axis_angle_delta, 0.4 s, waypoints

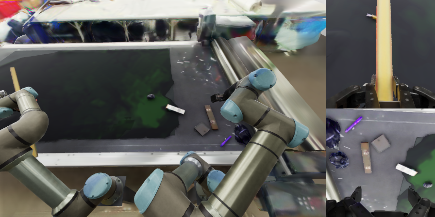R 374 -356 423, 48 2 -88, -2 100 1, 88. L 518 1050 201, 33 27 -90, 58 -82 -3, 33. Camera -109 -38 974, 62 1 -78, -1 -100 -2

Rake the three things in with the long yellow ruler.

left position: -8.3 4.9 1.5; rotation: 0.04 -0.22 0.97 16.0; gripper: 0.0
